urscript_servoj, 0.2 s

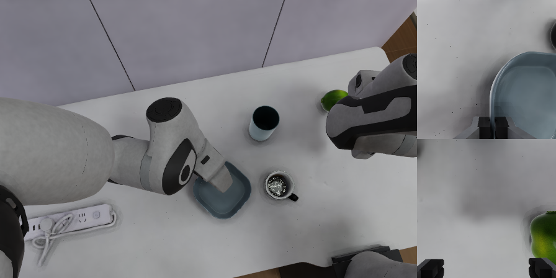R joints 23 10 -26 -158 19 166 -48, 378 -376 101, -1 0 -100, 95 -30 -1, 76. L joints -1 33 -33 -137 -2 158 71, 346 18 56, -28 -20 -94, -76 -55 34, 4. Camera 187 39 835, 30 -6 -95, -21 -98 0
servoj([0.4053, 0.1727, -0.4473, -2.7587, 0.3250, 2.9004, -0.8395]) # right
rq_move(5) # right
servoj([-0.0173, 0.5742, -0.5788, -2.3971, -0.0431, 2.7514, 1.2319]) # left
rq_move(241) # left

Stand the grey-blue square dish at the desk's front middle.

rq_move(1) # right
servoj([-0.0594, 0.6031, -0.5678, -2.3854, -0.0093, 2.7559, 1.2356]) # left
rq_move(255) # left
